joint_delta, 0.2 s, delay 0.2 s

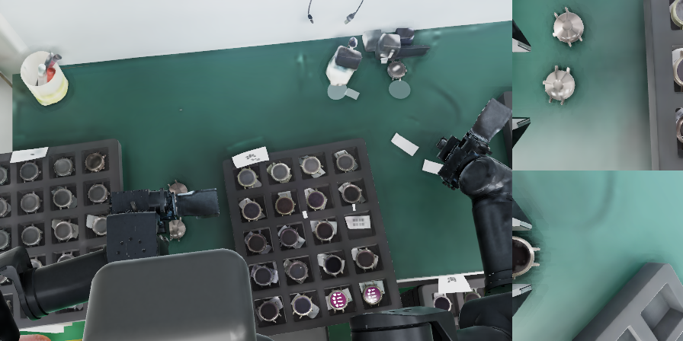R joints -4 -45 6 -69 -83 38 -39, 401 -555 10, 32 -30 -90, -67 -74 0, 54. L joints -26 28 -77 -111 -59 77 -90, 300 89 67, 1 -1 -100, -100 -1 -1, 64. Camera 68 -80 1245, 27 -3 -96, -10 -99 0

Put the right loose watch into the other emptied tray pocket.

R500500500500500500500476 L500500500500500500500502
